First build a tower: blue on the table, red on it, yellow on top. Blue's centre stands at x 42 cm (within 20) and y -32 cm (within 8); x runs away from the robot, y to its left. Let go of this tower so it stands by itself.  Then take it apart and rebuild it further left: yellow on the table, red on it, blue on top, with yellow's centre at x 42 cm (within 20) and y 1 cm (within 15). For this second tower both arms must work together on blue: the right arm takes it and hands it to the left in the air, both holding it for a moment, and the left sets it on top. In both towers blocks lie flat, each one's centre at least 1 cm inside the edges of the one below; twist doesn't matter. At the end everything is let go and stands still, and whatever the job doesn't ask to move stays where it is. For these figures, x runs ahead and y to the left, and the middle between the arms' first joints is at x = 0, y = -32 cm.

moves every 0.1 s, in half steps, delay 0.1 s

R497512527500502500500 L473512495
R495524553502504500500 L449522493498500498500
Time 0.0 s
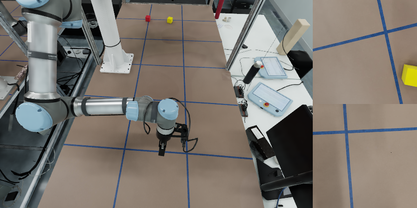C556 R507702321494599490486489402088 L551702744495598518470516406088

R490542598504508498500 L405542484494502499500
R487558635505510495500 L370558478492502497500
R484568661505514495500 L343570474490502497500
R483576680505516495500 L327576472488502498500
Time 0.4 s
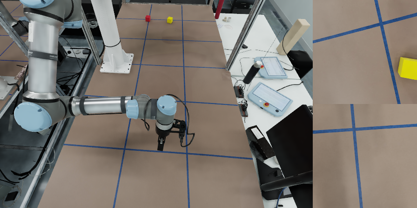C556 R507707331494599491483490402088 L542707742496599517470514406088

R482580688507516495500 L319578469488502498500
R480580692507518495500 L315578469486502498500
R479582694507518495500 L312578468485502496500
R479582696507518495500 L310578468485502496500
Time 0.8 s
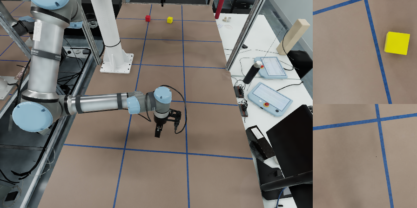C556 R505716353496600494476493403088 L521717739497599512469510405088

R479582694507518495500 L310578468485502496500
R479582694507518495500 L311576470486502498500
R481576682507516495500 L323572472488502498500
R482572672507516495500 L334568477488502498500
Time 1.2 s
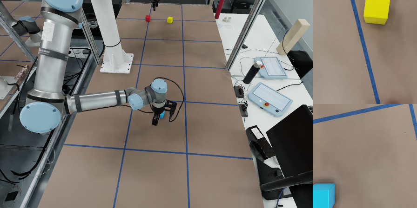C556 R502726376497600497469496405088 L498727735499600506468505405088

R485562649505512495500 L356556480490502497500
R489552631505510495500 L377548484492502499500
R491540600504508498500 L406534488494500499500
R494530577504506498500 L428526491
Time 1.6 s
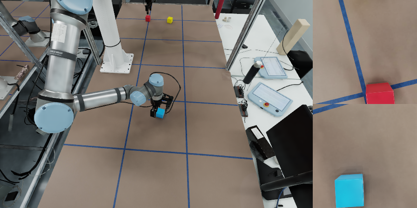C556 R500734394499600499464499407088 L481734732500600502467502406088

R496518551 L453516494
R498510531 L471508498
R498506516 L486504500
R499502510 L492502501
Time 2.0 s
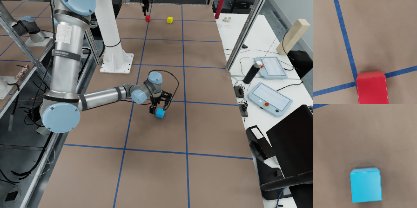C556 R500737401500600500462500408088 L474737731500600500467500405088

R501502506
R501500504
hold
hold
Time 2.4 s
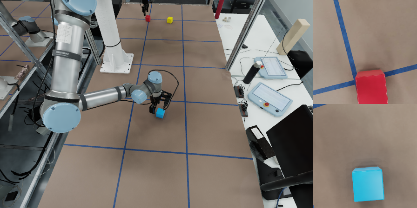C556 R500737402500600500461500408088 L473737731500600500468500405088

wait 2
R520514495500494500500 L513516494500492500500
R537530491500488500500 L525534489500482500500
R545544488500486500500 L528548486500480500500
R549554486500486500500 L530556484498480500500
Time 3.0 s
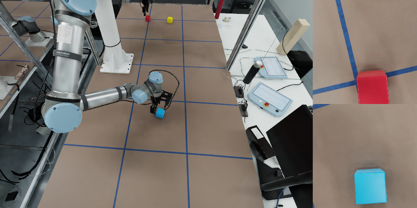C556 R501738402500600500464500407088 L474738731500600500470500405088

R539554487500490500500 L525554487498486500500
R531552490500494500500 L519550488498490500500
R519546491 L513544490
R513542494 L509538491
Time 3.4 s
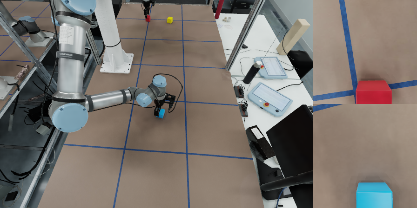C556 R506745401500600501468501405088 L477745730500600500477500403088

R505530495498498500460 L505528493500500500460
R504520498498500500460 L503518494500500500460
R502510498498500500460 L503510494500500500460
R500502498 L503502494
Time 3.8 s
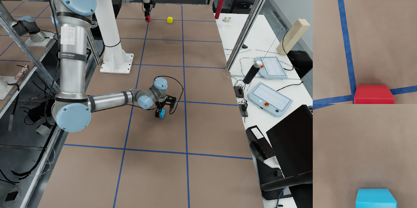C556 R508748401500600500469500405084 L477748730500600500478500402082

R499500496500500502460 L503500496500500500460
R499500496500500502460 L503500496500500500460
R499500496500500502460 L503500496500500500460
R499500496500500500460 L503500496500500498460
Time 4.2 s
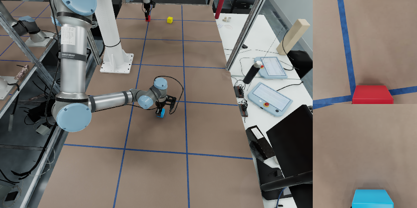C556 R508748401500600500469500405051 L477748730500600500478500402051

R499500496500500500460 L503500496500502498460
R499500496 L503500496
R499500496 L501500496
hold
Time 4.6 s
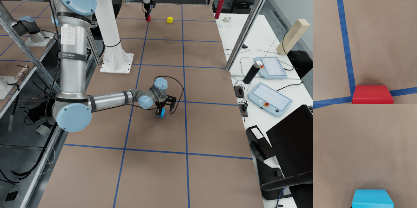C556 R508748401500600500469500405051 L478748730500600500478500403051

hold
hold
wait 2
R501470508 L499468496
R502440514 L499436490
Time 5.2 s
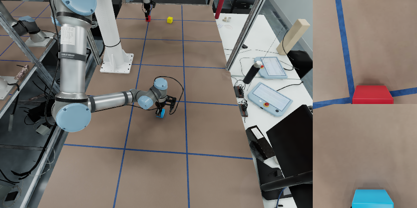C556 R508748400500600500469500405051 L478748729501600500477500403051

R505410554 L506402455500498502490
R508390594500498500490 L512378420
R510404640500496500490 L520390372500494502490
R515424676500492500490 L525410335500494500490
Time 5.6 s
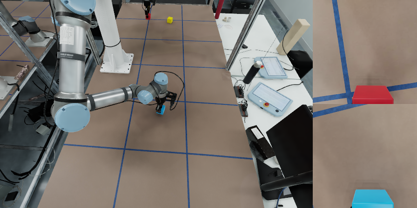C556 R508740405500600500469500405051 L479739724500600500477500403051

R515450698500490500490 L528438311500494500490
R515470712500488500490 L530460294500492500490
R516482718500488500490 L533476284500492500490
R514488722500488500490 L534484278500492500490
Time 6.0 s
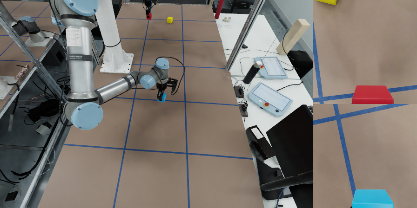C556 R510733427500600500472500404051 L482730703500600500480500402051

R515492724500488500490 L534488276500492500490
R515494726500488500490 L534490276500492500490
R515496726500488500490 L534490276500494500490
R515498724500488500490 L534490276500494500490
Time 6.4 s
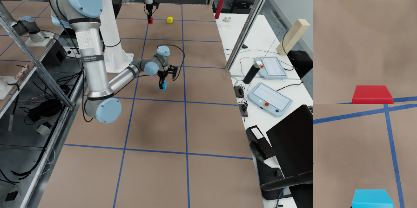C556 R513731453500600500477500403051 L487729676500600500483500401051

R515496724500488500490 L534490276500494500490
R515496724500488500490 L534490276500492500490
R515496724500488500490 L534490276500492500490
R515496724500488500490 L534490276500492500490
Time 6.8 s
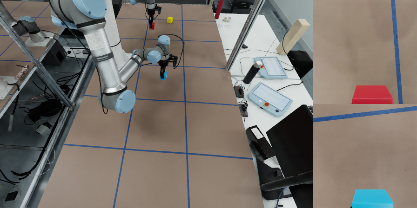C556 R515731480500600500482500402051 L491728649500600500485500401051

R514500722500488500490 L534490276500492500490
R514502720500488500490 L534490276500494500490
R512518702500490500490 L531490286500494500490
R510534688500490500490 L530492298500494500490
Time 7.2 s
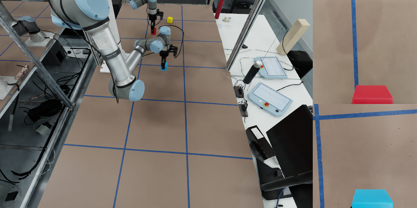C556 R517731506500600500487500401051 L495727622500600500488500401051

R508556652500492500490 L526492323
R506572624500494500490 L525494348
R503580588 L519496383
R500580561 L515496411502496502490
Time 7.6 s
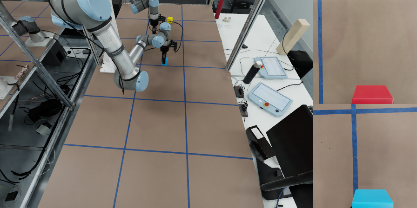C556 R518737525500600500490500400051 L498726600500600499490499400051

R499568536 L509498442
R497556523 L504498467
R498538514 L502500482
R497522510 L501502492
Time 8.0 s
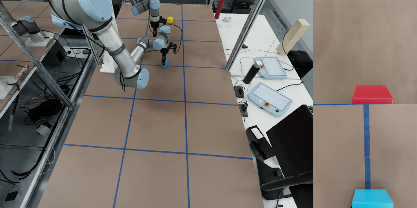C556 R519746530500600500491500400051 L500725592500600500491500400051

R497512506500500500521 L499502496
R497504506500500500521
R497502504500500500521
R497500506500498500521
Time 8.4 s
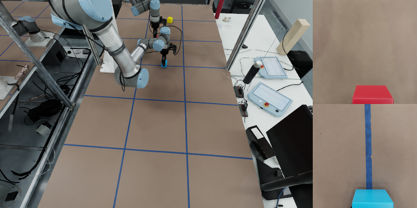C556 R519748530500600500491500400051 L500726591500600500492500400051

R499500504500498500521
R499500504500498500508
hold
hold
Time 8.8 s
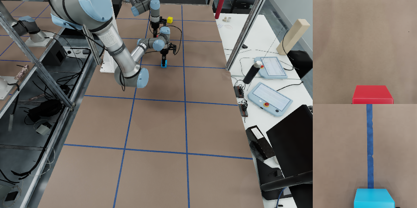C556 R518748531500600500492500400071 L500726591500600500492500400051

hold
hold
hold
R500470498500502500516
R500440498500502500516
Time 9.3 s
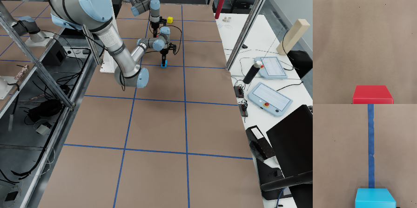C556 R518748531500600500492500400072 L500726591500600500492500400051

R500396486505484493516
R502362471512468486516
R501356445519446477508 L505500473
R498360422524430471500 L509500446
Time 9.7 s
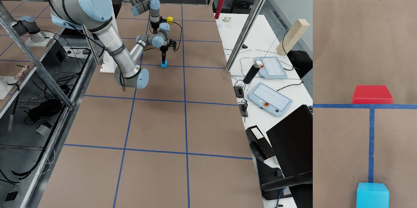C556 R518738530502600502498502400088 L500726591500600500492500400051

R495384400528418466500 L515502399
R493404384530410464500 L523504362
R492428374531408462500 L525504333
R491446366531406462500 L529502317
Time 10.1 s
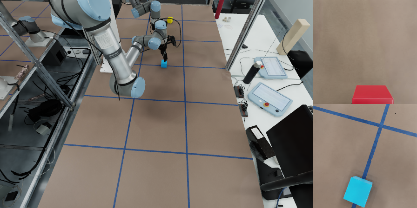C556 R518724520512598515530511405087 L501726581500600500492500400051

R488460362531404462500 L530502309
R488468360531404462500 L529502305
R486472359531404462500 L529500315
R486474357531404460500 L526500327
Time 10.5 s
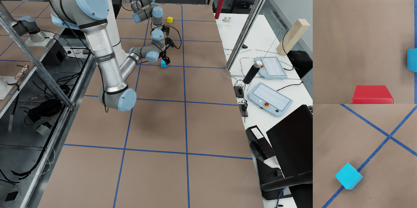C556 R517719504516593534566515427087 L505727559500600500492500400051

R485476355531406462500 L521500352
R485478351531406462500 L518500373
R484480359528416466500 L514500403
R485482369526426468500 L511500426
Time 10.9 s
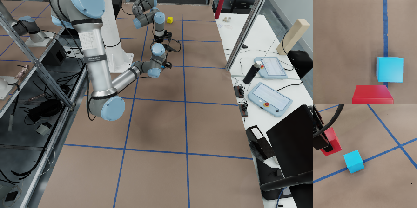C556 R515717488513584552591510460087 L508727541500600500492500400051

R486486393519442475500 L508500451
R489488417516456482500 L504500469
R493492442509472489500 L502500482
R497494464505484493500 L501498490
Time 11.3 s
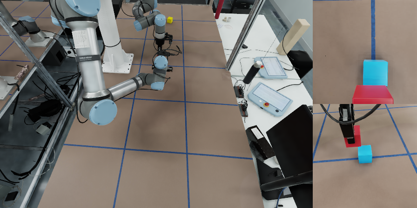C556 R513715475507578562599502486087 L509727534500600501492501400051

R499496480503492496500 L499498494
R500498488 L499498496
R501500492
R501500494
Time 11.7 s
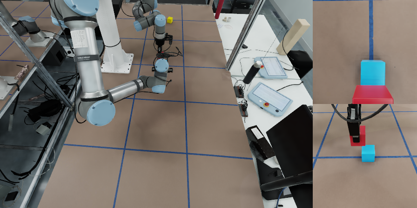C556 R513714472505577564600500492087 L509727533500600500492500400051

R501500496
hold
hold
hold
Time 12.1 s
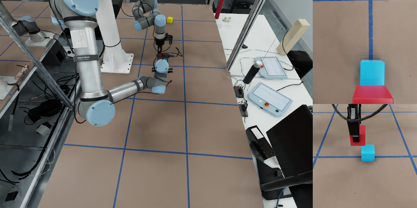C556 R513714471506576564600500492087 L509727533500600500492500400051

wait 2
L520506497
L539514491500502500490
L553526489
L562532484
L553538487498502498490
L543542488
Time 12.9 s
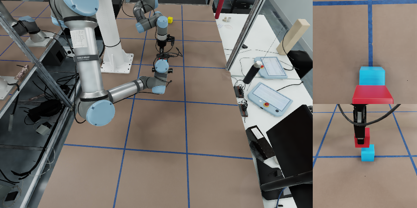C556 R513714471506577564600500491087 L513730532499600501491501400051

L529538492
L520532495
L514520496
L510510497
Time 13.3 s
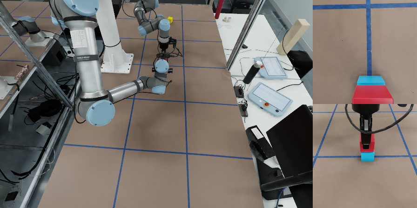C556 R513714471506577564600500491087 L517735531500600500491500400051

L508506499500502500522
L506502499500502500522
L506502499500502500522
L504502499500500500522
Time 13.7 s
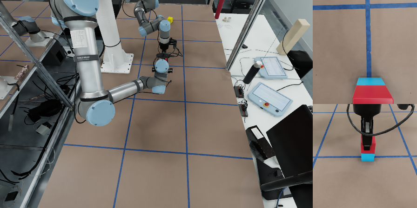C556 R513714471506577564600500491087 L517736531500600500490500400052

L504500499500500500519
hold
hold
hold
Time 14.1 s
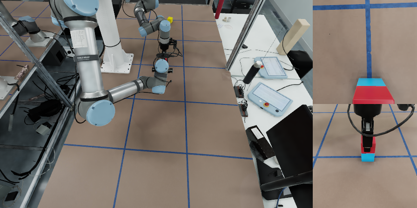C556 R513714471506577564600500492087 L518736531500600500490500400072

hold
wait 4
L499470508500500500516
L500440514500500500516
L503414558500502500516
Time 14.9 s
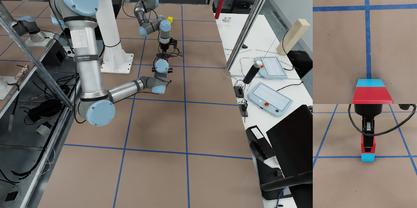C556 R513714471506576564600500492087 L518735531500600500490500400072

L509402602500504500516
L513424650500506500505
L516450684502508500500
L516476706502510500500
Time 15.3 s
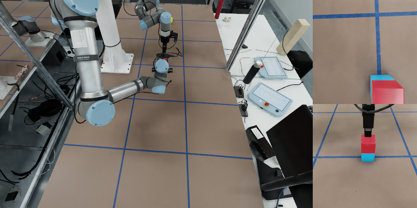C556 R513714471506576564600500492087 L519724540500600500489500401088

L518496717502512500500
L518508721500514500500
L519514723500514500500
L519516723500514500500
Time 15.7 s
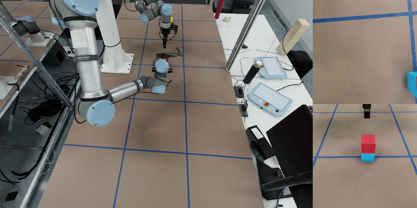C556 R513714471506576564600500492087 L522723565500600500484500401088

L519518723500514500500
L519518723500514500500
L517518724500516500500
L517518724500516500500
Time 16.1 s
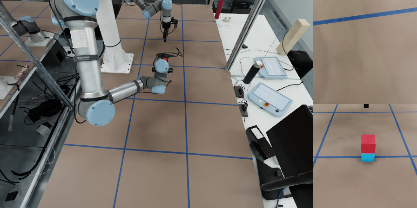C556 R513714471506576564600500492087 L524725592500600500478500402088

L517518724500516500500
L517518724500516500500
L517518724500516500500
L517518724500516500500
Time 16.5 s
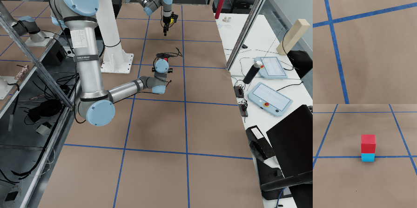C556 R513714471506576564600500492087 L527728618500600500471500404088

L517520724500514500500
L517520726500514500500
L517520726500514500500
L517520726500514500500
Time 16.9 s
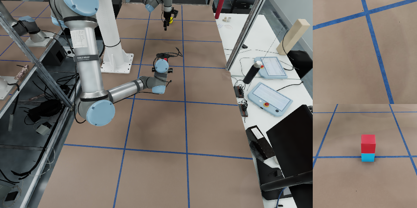C556 R513714471506576564600500492087 L529730645500600500465500406088

L517520726500516502500
L517522726500514502500
L517522726500514502500
L515522726500514500500
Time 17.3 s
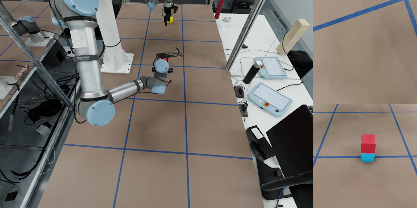C556 R513714471506576564600500492087 L532732671500600500459500409088

L515520726500514500500
L514520716500512500500
L514518704500512500500
L511516678500510500500
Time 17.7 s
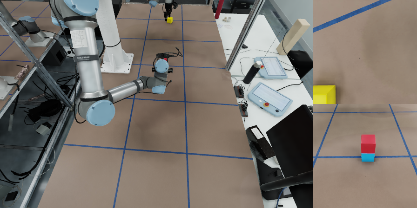C556 R513714471506577564600500492087 L535734698500600500454500411088

L508514654500508500500
L505512618500506500500
L504508590
L499506559
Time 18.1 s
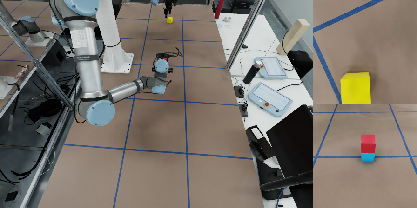C556 R513714471506577564600500492087 L536736716500600499451500413088

L499504536
L499502520
L497502510
L497502506
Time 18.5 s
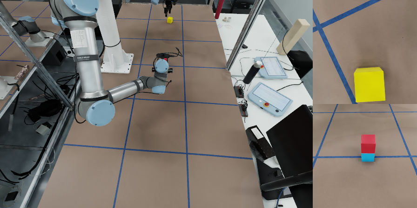C556 R513714471506577564600500492087 L537737722500600499450500413088

L497502504
L496502502
hold
hold
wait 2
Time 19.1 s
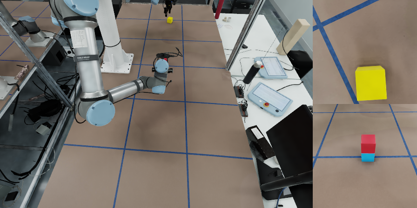C556 R513714471506577564600500492087 L536737723500600500450500413088

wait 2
L517516490500496500500
L530532482500490500500
L538546479502488500500
L539554477502488500500
L534554480500492500500
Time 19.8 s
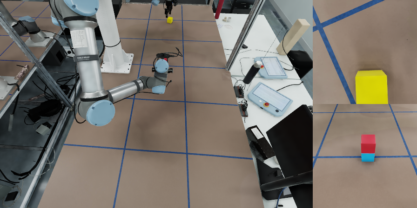C556 R513714471506577564600500492087 L538740721500600500453500412088

L526550485
L517544490
L511540493
L507528495500500500460
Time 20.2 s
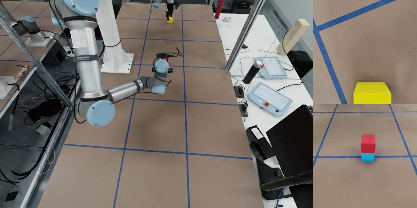C556 R513714471506577564600500492087 L542746719500600500456500410088

L506518497500500500460
L504508498500500500460
L504502498
L502498498500500500460
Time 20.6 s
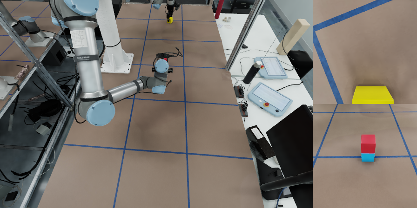C556 R513714471506577564600500492087 L542749719500600500456500410069

L502498498500500500460
L502498500500500500460
L502498500500500500460
L502464498500500500460
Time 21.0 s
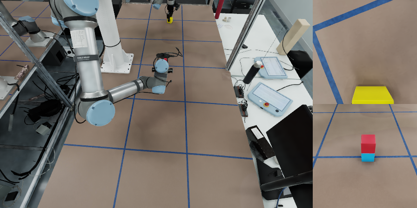C556 R513714471506577564600500492087 L542749719500600500456500410051

L502430498
L499382480500498500490
L494344467
L484342419500494500490
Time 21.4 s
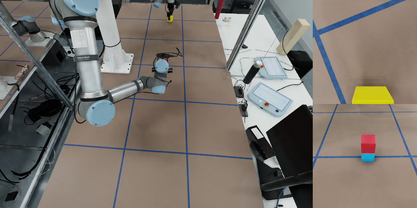C556 R513714471506577564600500492087 L543742718500600500456500410051

L476350380500492500490
L467386341500490500490
L464420313500488500490
L459452294500488500490
